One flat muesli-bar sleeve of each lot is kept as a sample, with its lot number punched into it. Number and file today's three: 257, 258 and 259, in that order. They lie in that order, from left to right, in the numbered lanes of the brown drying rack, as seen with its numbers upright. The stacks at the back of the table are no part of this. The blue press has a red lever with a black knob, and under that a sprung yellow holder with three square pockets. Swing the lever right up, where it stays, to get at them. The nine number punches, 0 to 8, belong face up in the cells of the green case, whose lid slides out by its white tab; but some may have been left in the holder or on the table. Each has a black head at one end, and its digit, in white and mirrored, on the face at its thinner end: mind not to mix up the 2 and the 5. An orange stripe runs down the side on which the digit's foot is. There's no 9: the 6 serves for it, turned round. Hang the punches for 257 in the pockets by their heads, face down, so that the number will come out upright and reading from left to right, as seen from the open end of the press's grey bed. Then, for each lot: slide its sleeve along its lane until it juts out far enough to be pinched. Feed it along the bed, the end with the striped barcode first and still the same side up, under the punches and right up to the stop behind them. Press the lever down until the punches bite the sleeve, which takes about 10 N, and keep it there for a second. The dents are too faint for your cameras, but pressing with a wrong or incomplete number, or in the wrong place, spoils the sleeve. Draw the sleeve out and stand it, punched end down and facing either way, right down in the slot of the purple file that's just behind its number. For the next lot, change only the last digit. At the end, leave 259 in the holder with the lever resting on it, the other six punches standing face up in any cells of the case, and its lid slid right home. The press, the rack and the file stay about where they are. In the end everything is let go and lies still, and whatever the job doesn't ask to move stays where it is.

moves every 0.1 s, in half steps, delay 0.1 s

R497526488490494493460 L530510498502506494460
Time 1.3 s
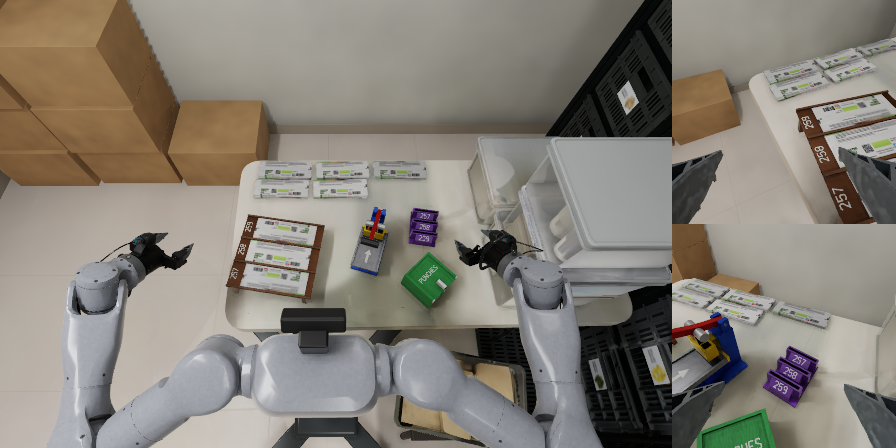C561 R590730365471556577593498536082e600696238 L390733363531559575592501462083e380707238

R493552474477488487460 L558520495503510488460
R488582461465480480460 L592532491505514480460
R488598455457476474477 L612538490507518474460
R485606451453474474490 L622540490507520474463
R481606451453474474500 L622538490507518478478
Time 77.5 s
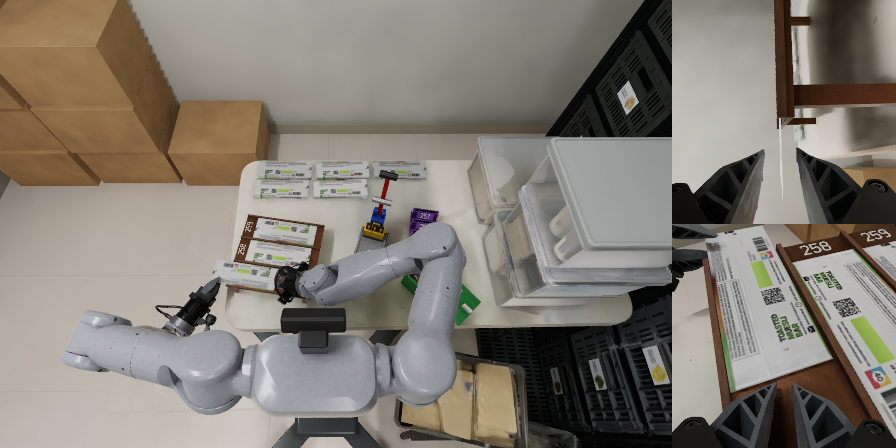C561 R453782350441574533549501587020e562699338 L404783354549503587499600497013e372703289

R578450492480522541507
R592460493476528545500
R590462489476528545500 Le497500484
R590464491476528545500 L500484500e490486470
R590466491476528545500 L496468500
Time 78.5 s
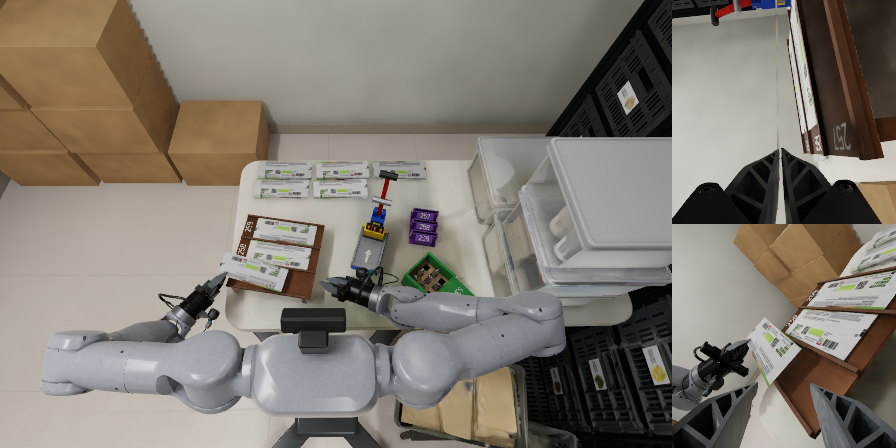C561 R490759343413525542546573551036e604697295 L415770356560503580488599505001e369694278

R570480494482522531500 L590430535525528515500
R550482495487516523500 L592434539525530513500
R536490496491512515500 L592438541525532511500
R518494499496506508500 L596440541524534507500
R506500502 L596444539524536507500
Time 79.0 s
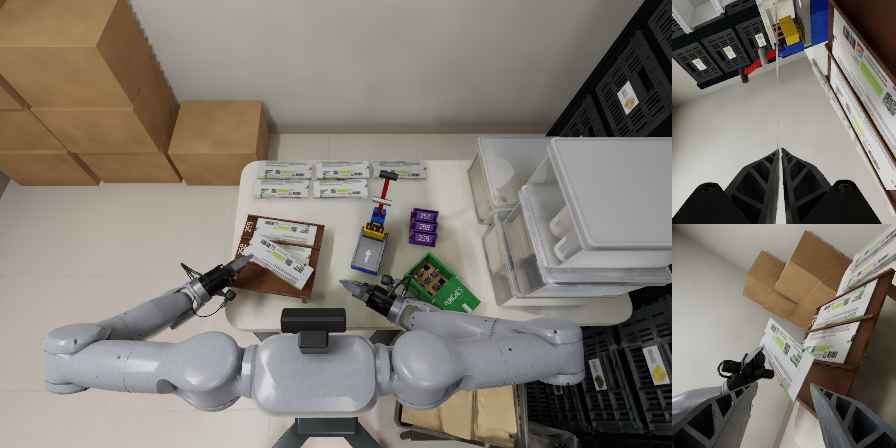C561 R502754341415512551533587535036e608695282 L437755365579497561481594529001e369694281

L598448537522538505500e513526557
L598446539520540503500e519530563
L586456530516536501500
L577460520514532501500
L555468515510524499500
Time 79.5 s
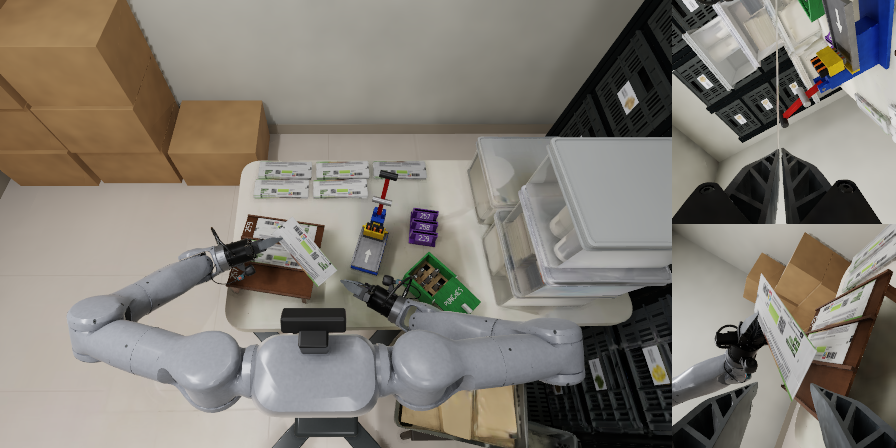C561 R503755341415511552533588535036e608695282 L460743372595493531490587549001e373698295

L539474510506518500500
L518488505502508500500
L508492504
hold
hold
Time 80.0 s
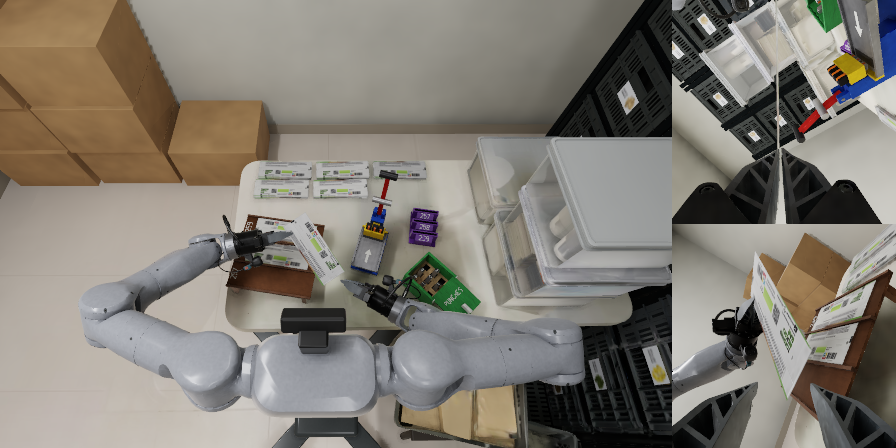C561 R503755341415511552533588535036e607696284 L467740374597492521496585552001e376699302

hold
R492508508511488519494
R487518517520476539494
R473536519520470541500
R463534520520472539500
R455518514513482521500
R450506511502494506500
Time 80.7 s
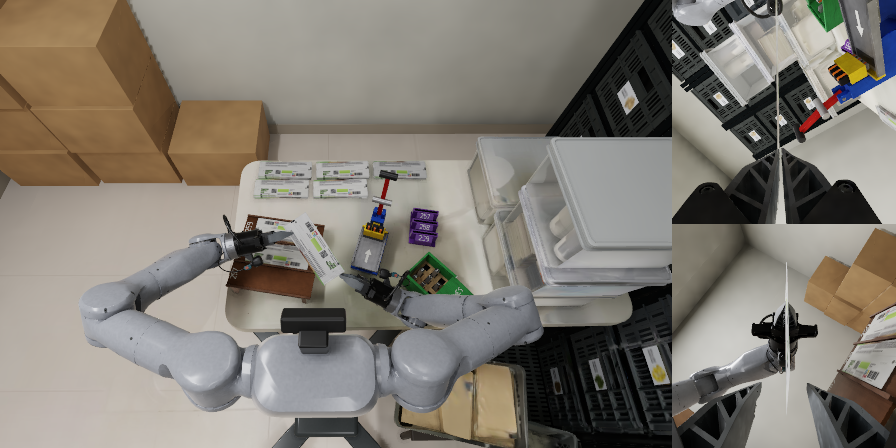C561 R499757346409476535498585552031e598709304 L467739374597492521496585552001e376699302

R470494506
R488496499
hold
hold
hold
R500500500500500500470
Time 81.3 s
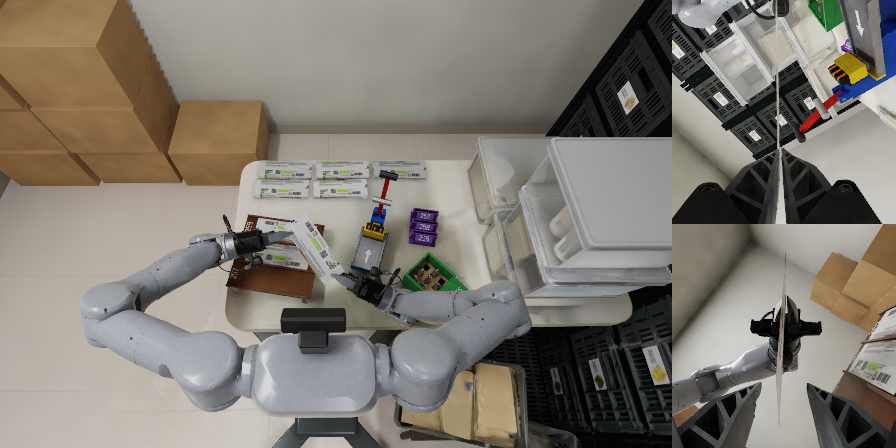C561 R494757347409474533496585553031e594712308 L467739374597492521496585552001e376699302

R500500500500500500470
R500500500500498500484
hold
hold
hold
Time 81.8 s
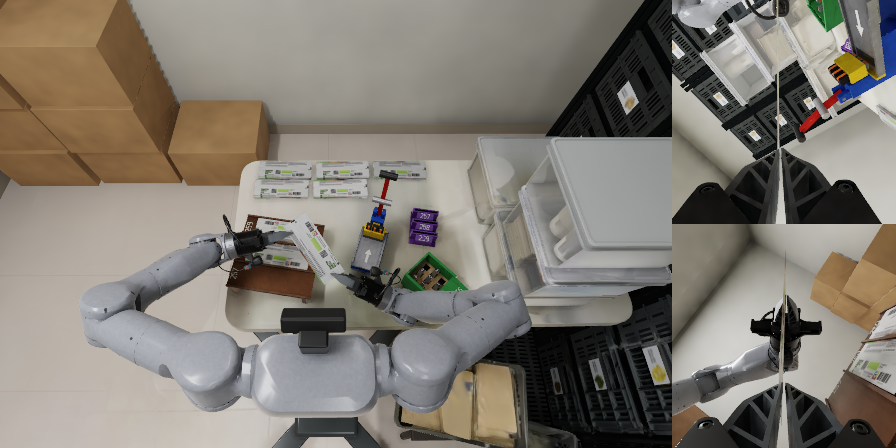C561 R494757347409474533495585553001e594712308 L467739374597492521496585552001e376699302

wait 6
L500500500500502500540
L500500500500502500540
L500502500500500502540
L500502500500500502540
L498502500500500500531
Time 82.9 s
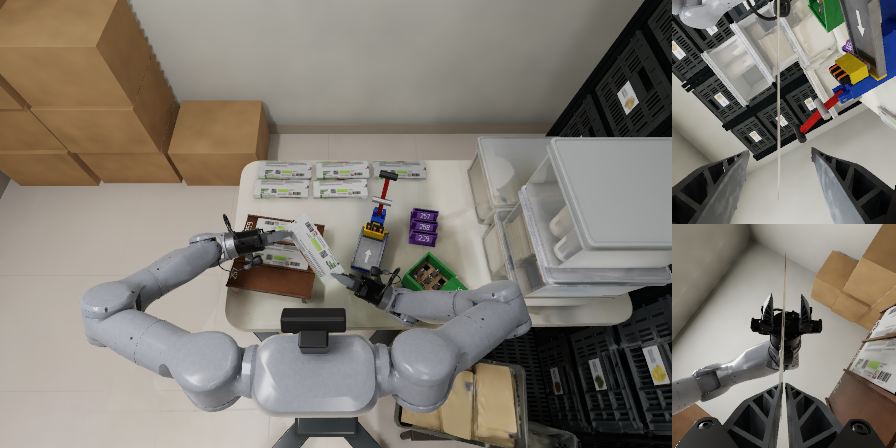C561 R494757347409475532495585553001e594712308 L467739374598492521496585552052e376699302

L498502500500500500516
hold
hold
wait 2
L478504495
L457506490
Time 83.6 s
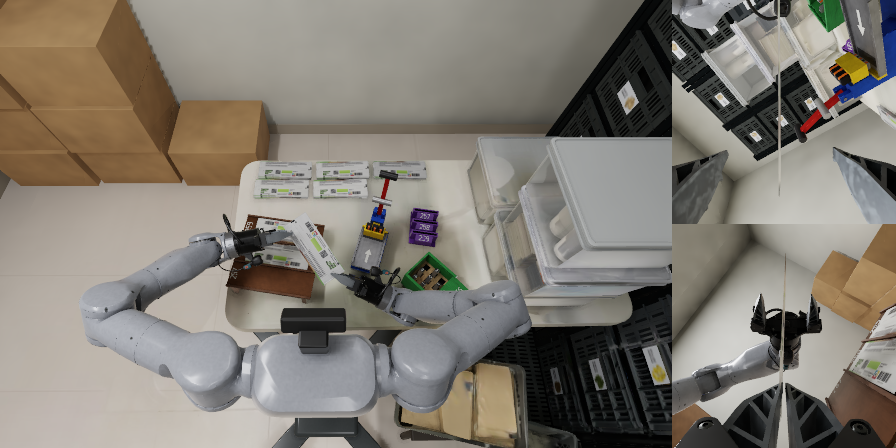C561 R494757347409475533495585553001e594713308 L467739374598491520497585553075e376699302

R501508478496514506500 L495498510501494520500
R500516454493528510500 L546486530502492538500
R506532422483538517500 L586456537506494542500
R513538409479546521500 L599454545506492544500
R523546407471548520500 L606454544506494546500
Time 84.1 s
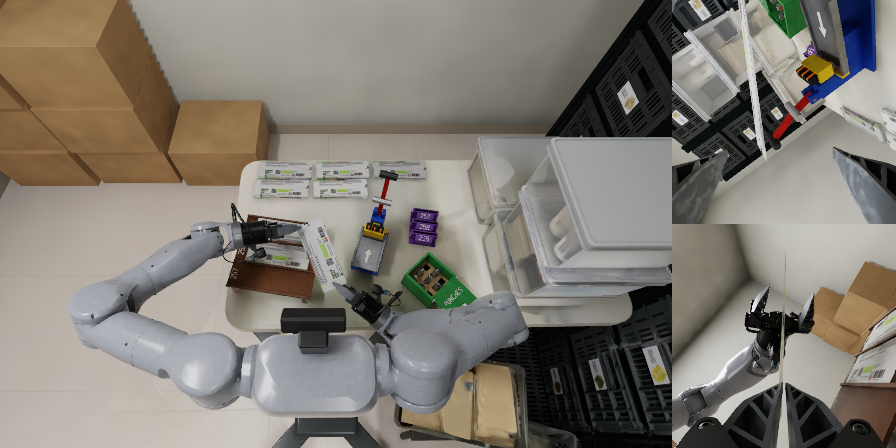C561 R496760339422469554500587550001e594720301 L474738380594519527469580551075e375694302

R532548414467548518500 L608456544506494546500e540488572
R536542430461544514500e500548390 L609456546509492548500e557488587
R535538438457540512500e504530388 L611458546506492546500
R535532446452540511500 L612458544506492546500
R525528449450538511500 L611458548509488548500
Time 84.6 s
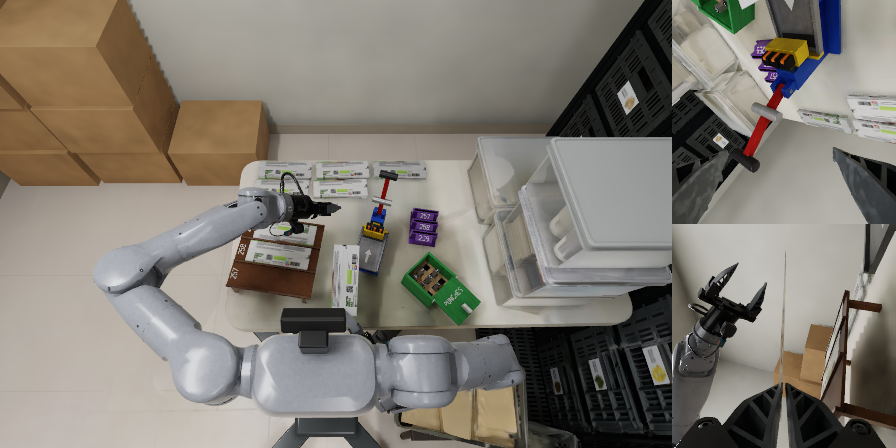C561 R506771321458487590502599516001e592733278 L501731395571559539429553547075e394687323

R514524461460528510500 L612456544509488550500
R512530469468520508500 L614454542509486550500e672446579
R505526484484510503500 L614452538509484548500e693450554
R500516492496504500500e494502462 L620452530506482546500
R500508500e496496464 L600468531508486538500
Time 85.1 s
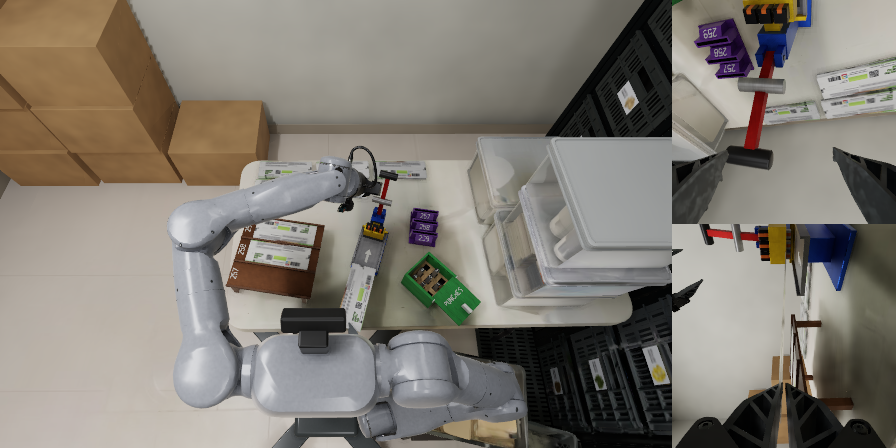C561 R507776316472504596498600495001e591734265 L523723405535580550408518536075e428675340

R504508496 L582492532507490528500
R502504498 L540516530503492514500
L519524521
L501518514
Re501496486 L500510504
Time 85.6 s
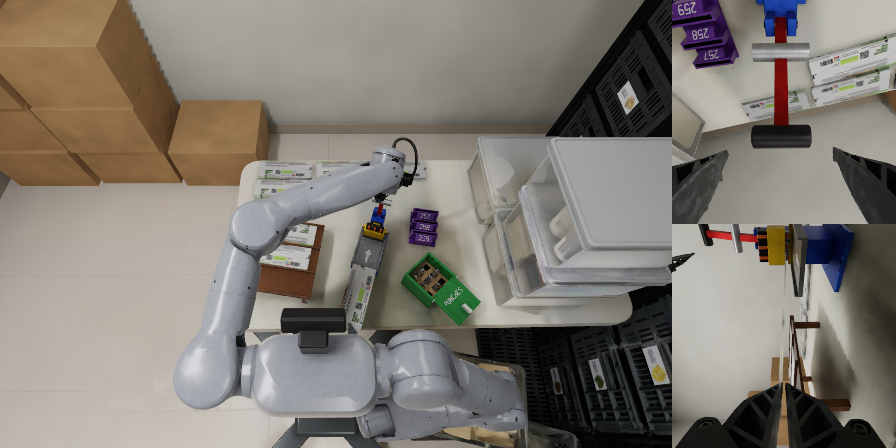C561 R508777315473505596498600495001e591734260 L536723412518582554405501530075e457672339

Re501496486
R502502498
hold
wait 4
L503516512
L507532524
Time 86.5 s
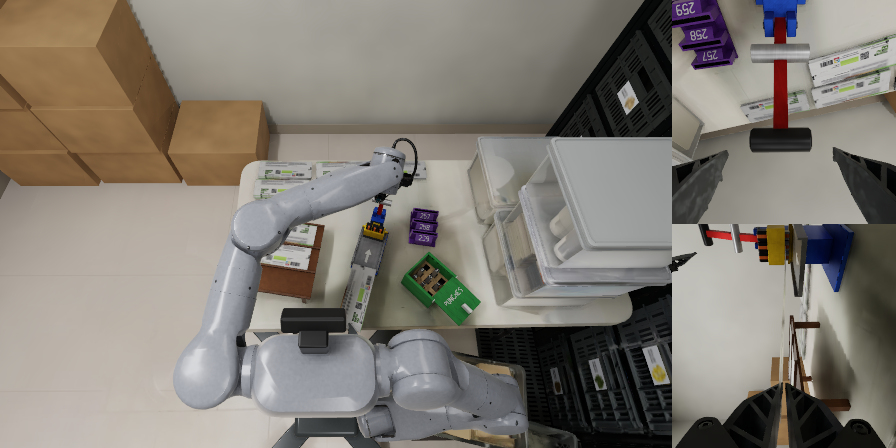C561 R508777315473505596498600495001e591734259 L537724413518582554405501530075e458673339

L507540526498500502500
L507536524
L507528520
L505524514
L502514506
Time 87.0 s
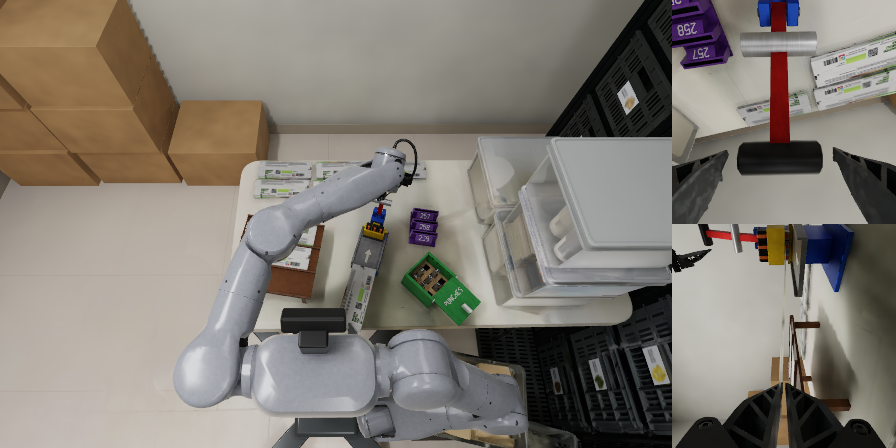C561 R508777315473505596498600495001e591734259 L539732419518582554405501531075e464678338

L500506502
hold
hold
hold
L500500500500500500460
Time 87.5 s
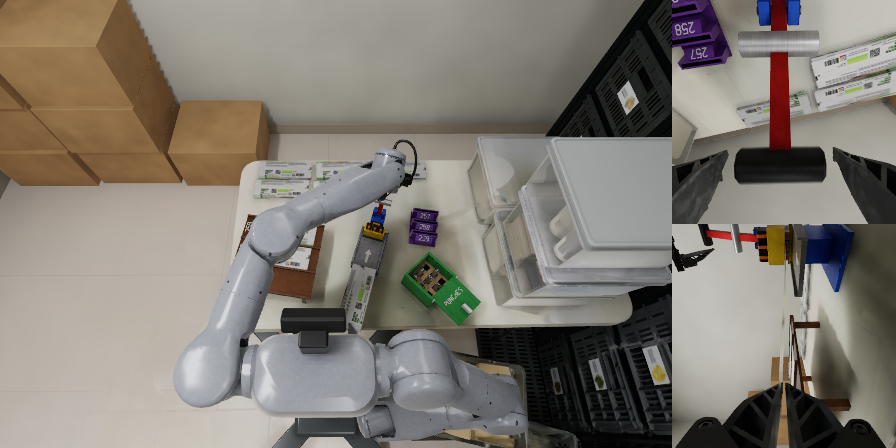C561 R508777315473505596498600495001e591734259 L539733419518583554405501530075e465678338

L500500500500500500460
L500500500500500500460
L500500500500500500460
L500500500500500500460
L500500500500500500460
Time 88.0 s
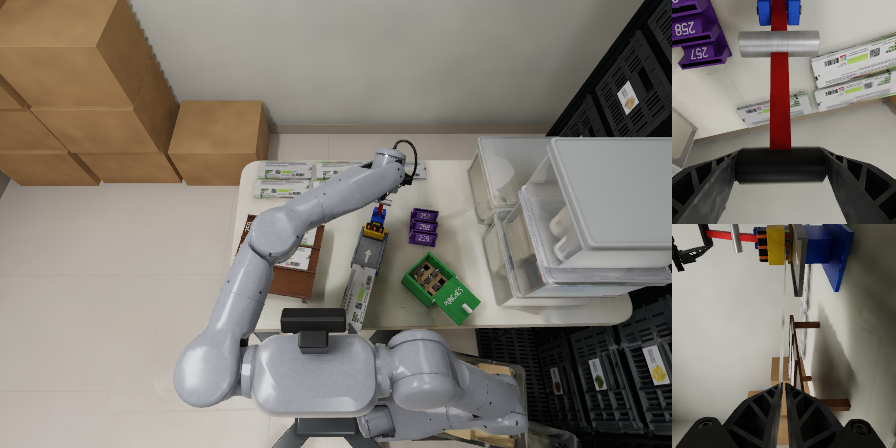C561 R508777315473505596498600495001e591734259 L539733419518583554405501531056e464678338

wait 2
L495494484498500500490
L488490467496500502490
L481488443494500502490
L476490429494500502490
L474498421492502502490
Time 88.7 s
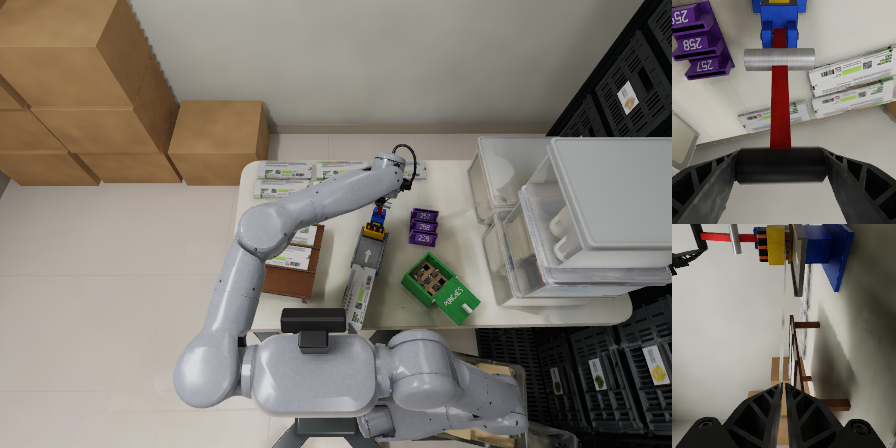C561 R508777315473505596498600495001e591734259 L536731409516584551405500530056e457676340

L474506421492502502490
L474516423494502502490
L476524425494502502490
L476534427492502502490
L476542431492502502490
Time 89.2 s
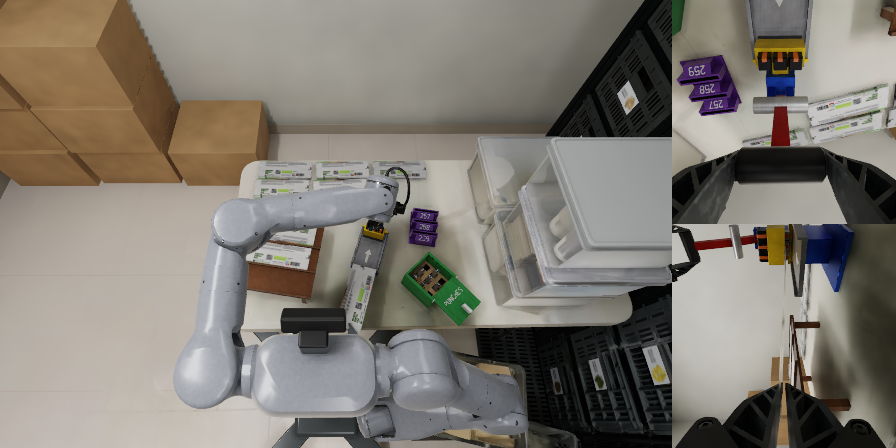C561 R508777315473505596498600495001e591734259 L530734392515587547405500530056e446674342

L479552435492502502490
L481558441492500502490
L483558453494500502490
L488554463494500500490e494502500
L493540476e498494500
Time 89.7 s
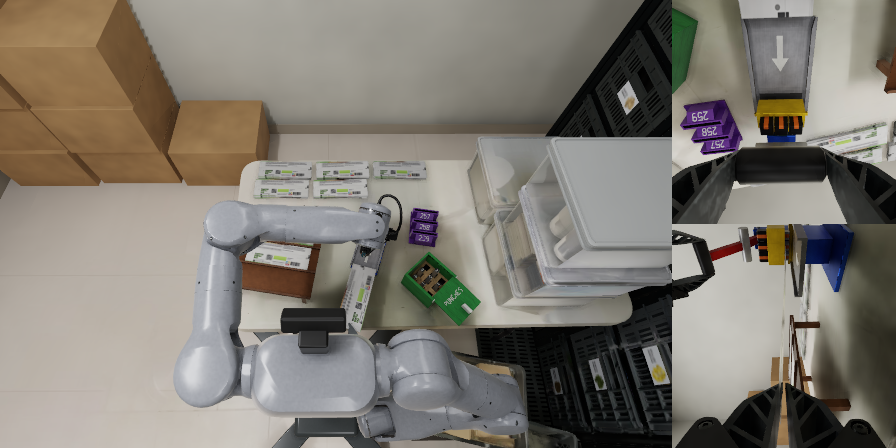C561 R508777315473505596498600495001e591734259 L526747377514590541405500530056e441678342

L495526488498500500490
L498510496
hold
hold
hold
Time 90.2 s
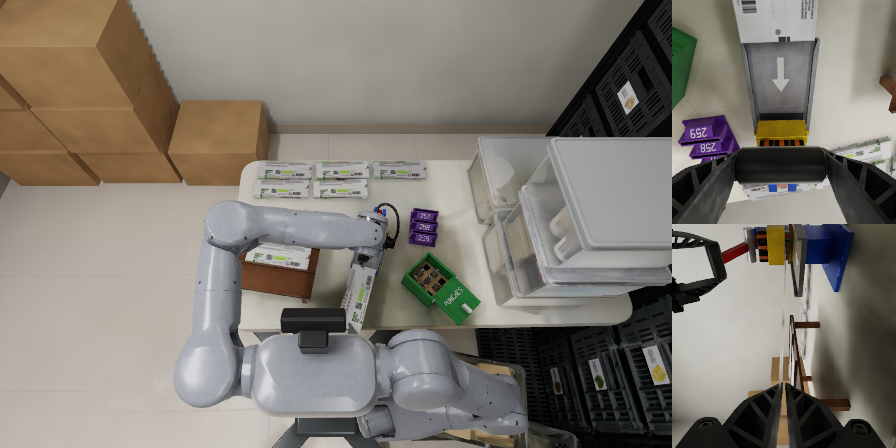C561 R508777315473505596498600495001e590734258 L525752375513591540405501530056e441678342

R503510510495500490509
R505518520491502478500
R503518516495502482500e493490450
R510526501496504492500
R496518498
R486506507
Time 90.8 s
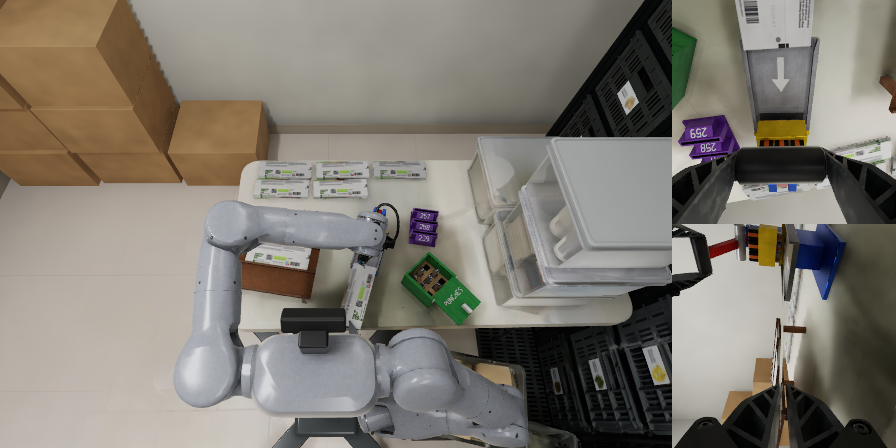C561 R508781318474511596509599491002e590733253 L525752375514591540405501530056e441678342

R484502509502502504500e483510475
R486502507502502508500e478508465
R498510502503502514500
R502510502505502520500
R513510513503502510500
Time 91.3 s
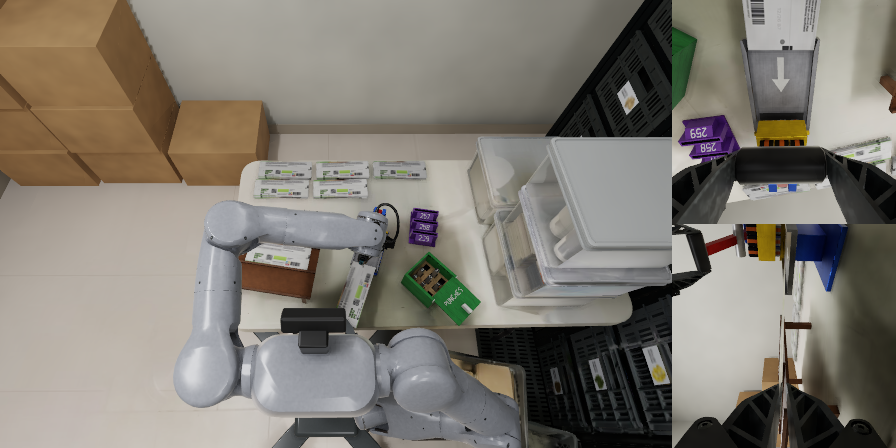C561 R505782320473506596501600494002e586735249 L525752375514591540405501530056e441678342

R517506523e499496490
R525504547502502500500e502496500
R529504561504504500500
R530506573504510498500
R528504577504514498500
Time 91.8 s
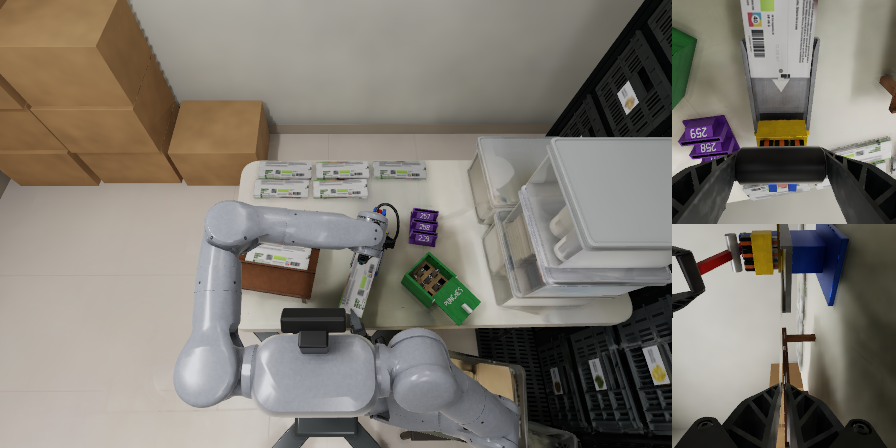C561 R510783330476504597498600495002e585735249 L525752375514591540405501530056e441678342

R526502577504516498500
R526504577504518498500
R521504563504512500500e476522503
R517502549502508500500e482516501
R514502533
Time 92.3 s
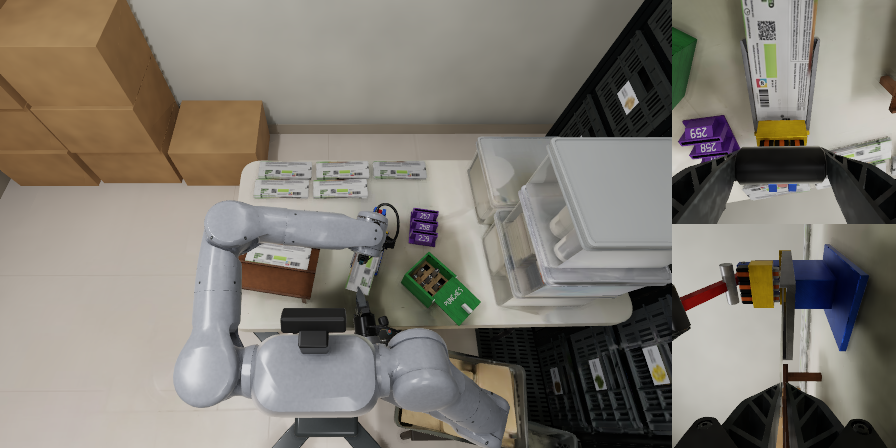C561 R516784347487502599499600498002e582740252 L525752375514591540405501530056e441678342

R509502526
R505502516
R502502508
hold
hold
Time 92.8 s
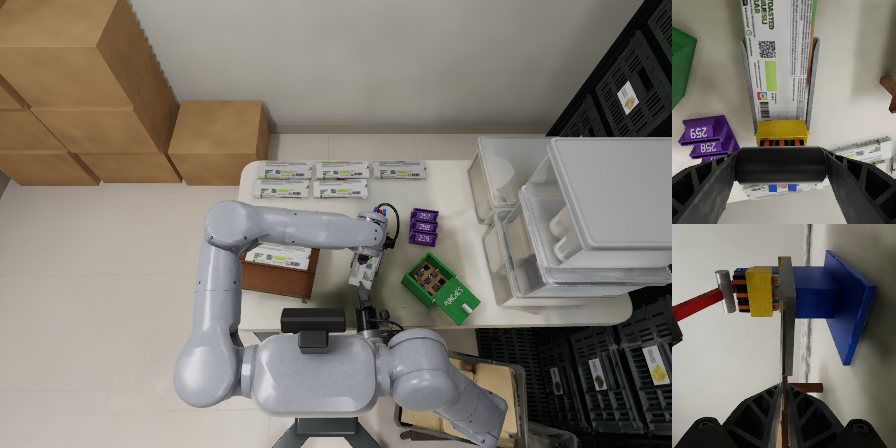C561 R518784351488501599499600498002e581741253 L525752375514591540405501530056e441678342

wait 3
L498514494
L495528488
L495538486
L495536488
L497530490
L498524492
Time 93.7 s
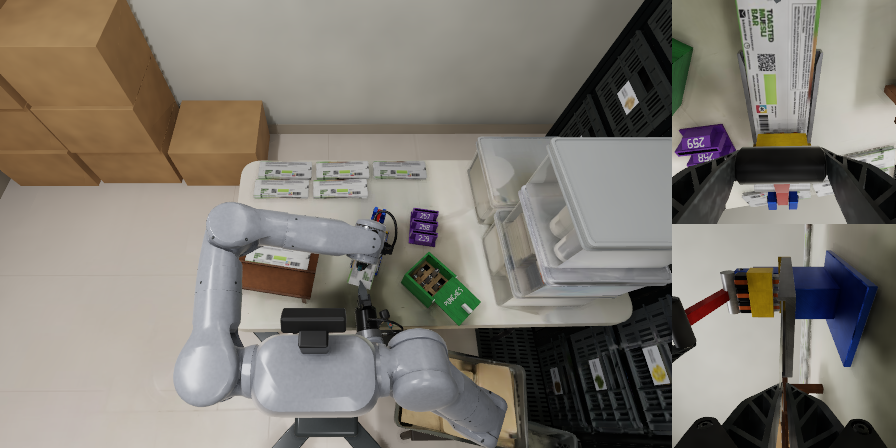C561 R518784351488501599499600498002e581742254 L524758373514590540405501530056e440680343

L498522494
L498524494
L500518496e506498500
L500510496e506494500
L500508498
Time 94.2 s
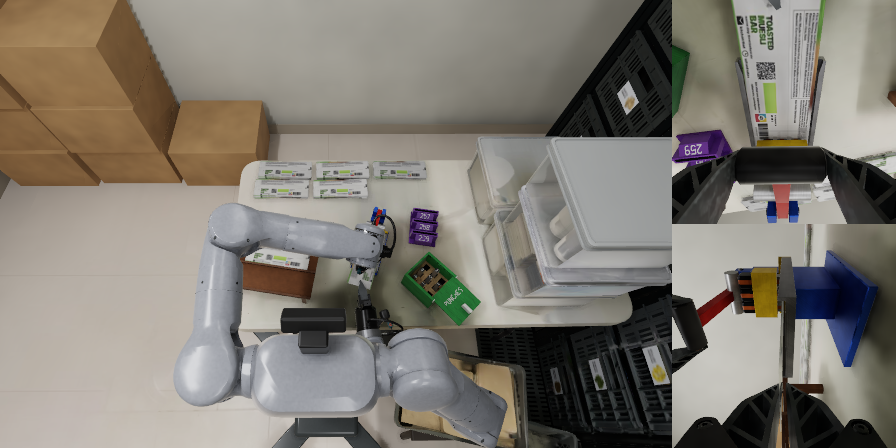C561 R518784351488501599499600498002e581742254 L524761372514590540405501530056e441681343

L500508498
L500508498
L500508498
L500508498
L500508498
L500508498
L500508498
L500508498
L500508498
L500508498
L500508498
L500508498
L500508498
L500508498
L500508498
R500502498500500500490 L500486504
L503464510
L505438522502502502490
L510426530
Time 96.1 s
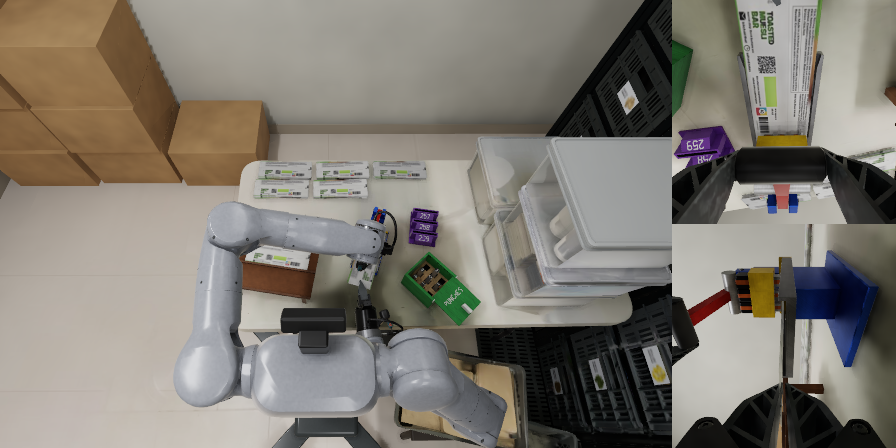C561 R518784351488501599499600499001e581742254 L524757373514591540405501531056e441678343

L512424543506500500490
L515428549508500498490
Re493500484 L517436557510500497490
Re491500482 L519442563508498498490
L522452567508498498490
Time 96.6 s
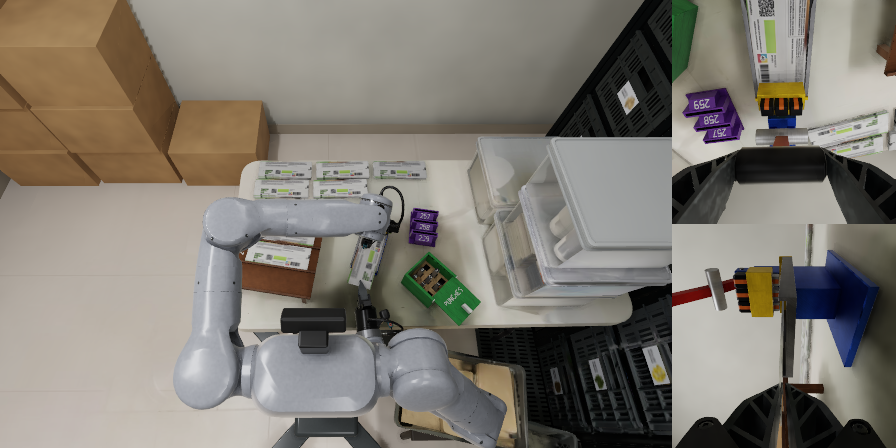C561 R518784351488501599499600499001e580742252 L528739384515589544405501531056e443672341

L522460571506498498490
R497500486 L522472573506500498490
R493498472 L524478575506500498490
R481488439496498500500 L524490575506498500490
R471480409494498502500 L524496577506498500490
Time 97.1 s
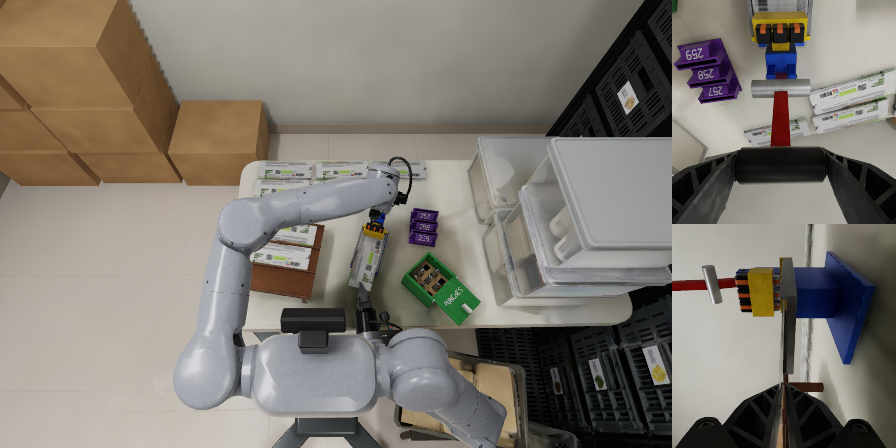C561 R517784348489501599499600498001e581740250 L534731403517586549405501532056e451671340

R486454427490490505500e536446460 L520504567506498500490
R508430458486486505500e565424483 L517508557
R517432481490488503500 L512510541504498500490
R511450487494490502500 L510508532e530524494
R506472496498494502500 L505504516
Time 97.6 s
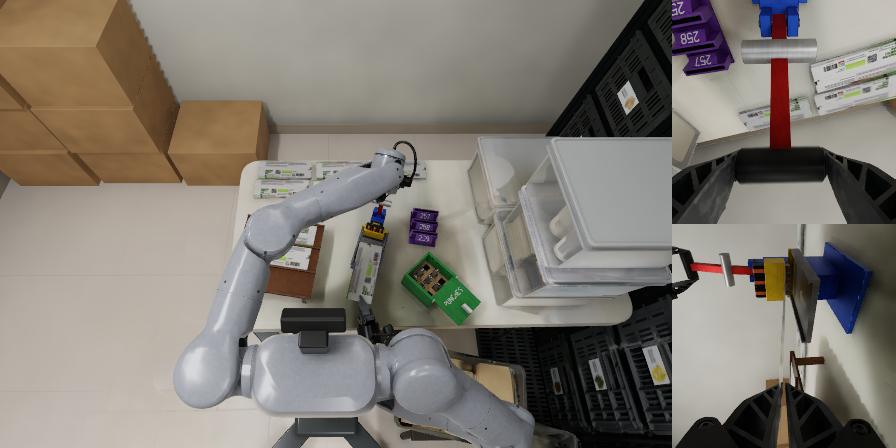C561 R517773335481511598497599488001e589729245 L538732417518583552405501531056e463676338

R500486498 L502502504
R498492500
R498492502
R498492502
R498490502
R498490502
R498490502
R498492502
R498492502
R498492502
R498492502
R498494502
R498494502
R498494502
R498494502
R498494502
R498494502
R500496502
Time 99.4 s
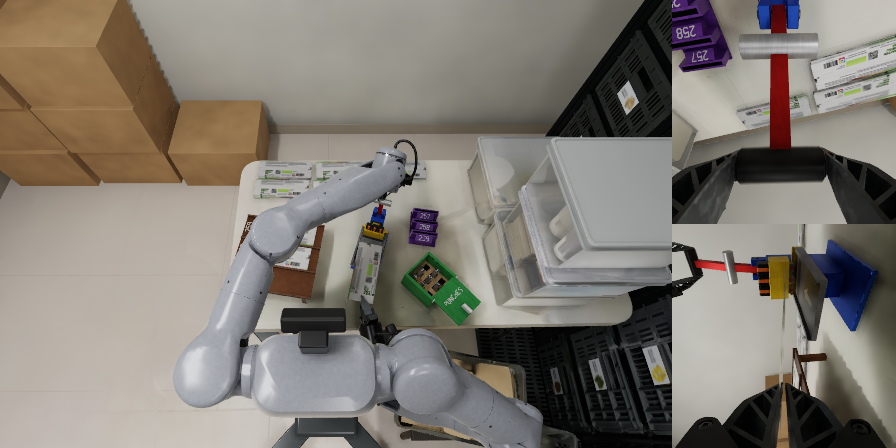C561 R517771335479512597497599487001e592725246 L539732418517583553405500531056e465678338

hold
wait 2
R523480513514500493500 L500500500500500500514
R545462524527500487500 L500500500500500500513
R572452536539502478500 L495480486500500500511
R587442545545502472500 L493460472
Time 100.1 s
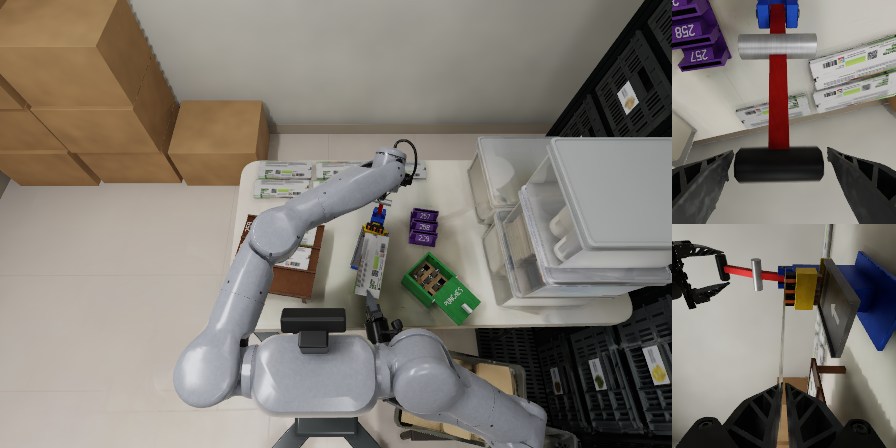C561 R523765339480499598502600502001e594723248 L538732418517583553405500530067e464677338

R589448563538504466500 L482452457494490494500
R584456576532506462500e519482525 L469460448485478491500
R581458588526510461500e515486527 L463490450479468487500
R579464594520512459500 L464514456475460483500
R568470603508512456500 L466534456473458483500
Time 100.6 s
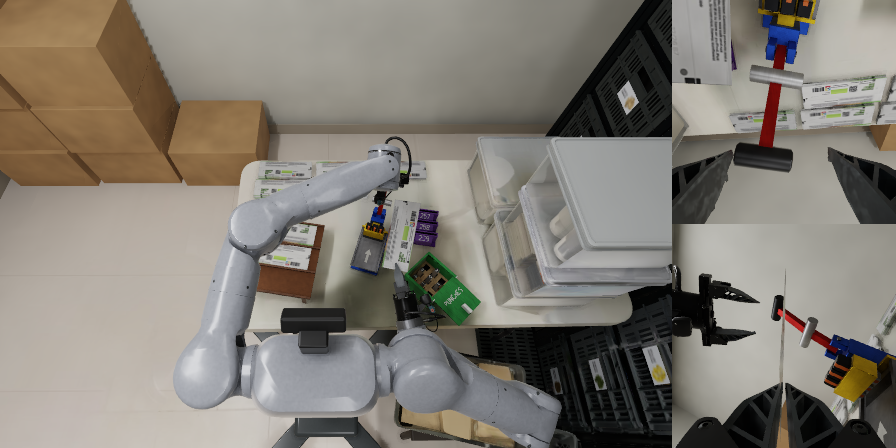C561 R544753356481477595533590529001e599718254 L531725407513588546401510510067e455673340

R562478609497516452500 L468540458473456483500
R556480613493516450500e519474555 L472544459471456484500
R554484613491514450500e513482549 L476544461471456482500
R552484613485512449500 L482544465473456481500e478508505
R548486614481512445500 L486544467473456483500e482504503
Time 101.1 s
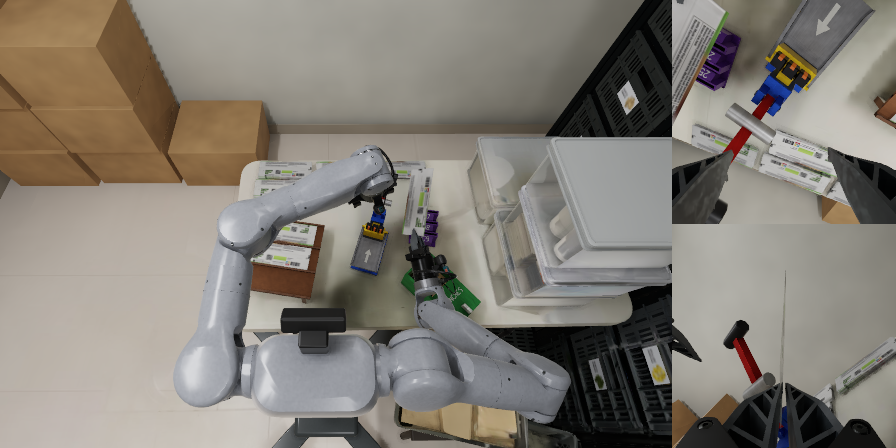C561 R559751384486491599571569516001e604713267 L524735397513595528409523464067e449678342

R544482608479508445500 L489542479473456487500
R544484604477508447500 L499542480471456486500
R541480592477502447500 L509542481471456486500
R534480582475496451500 L517538483471456486500
R534478572473490453500 L527536489469456486500
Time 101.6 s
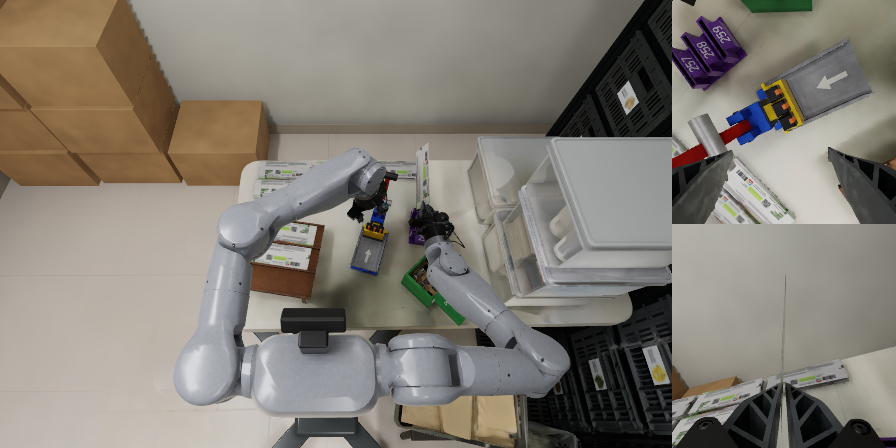C561 R569751408492521598596528502001e605711278 L523745391518598510436519426067e449683342

R531476564471486453500 L534534492467456486500e542518494
R529474553472482455500 L542542494469460488500e555520489
R524472545472478457500 L540550504476462491500
R522472535470474460500 L534554496484478495500
R518470529470474464500 L524552493494494498500
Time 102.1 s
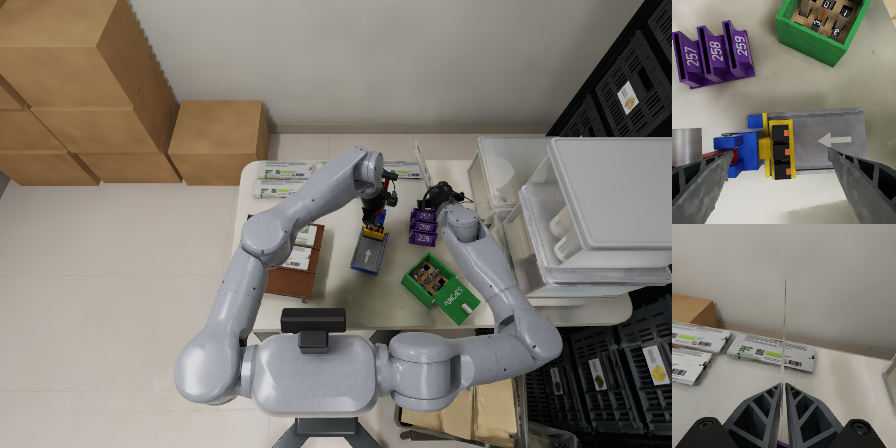C561 R576749420491552585598488518001e603710290 L532754390528596494468503405068e459689340

R517468523470472466500 L516538495
R515468517468470466500 L508528496
R515464511468470466500 L504516498
R513462509468470466500 L502508498
R510462503468468466500
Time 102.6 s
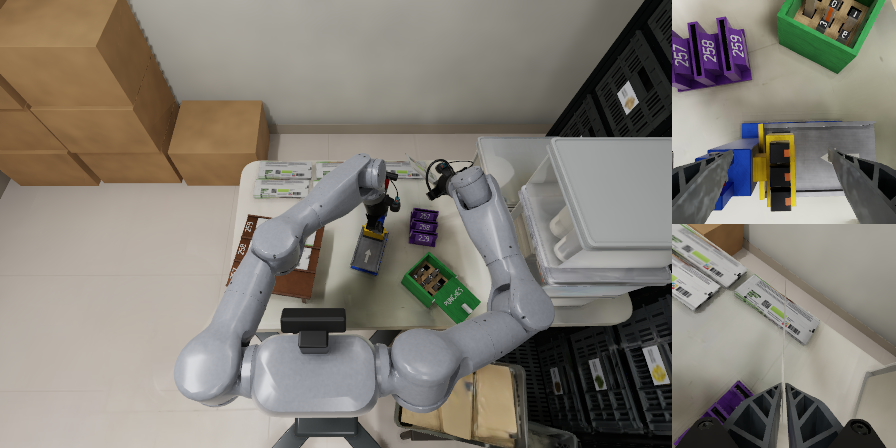C561 R580746421492579560580469551001e598702306 L535761390529596493469502405068e464693339

R510462499468468468500
R510462497468468468500
R510464495466466466500e449426563
R506464492466466464500e443428559
R509460489468468462500
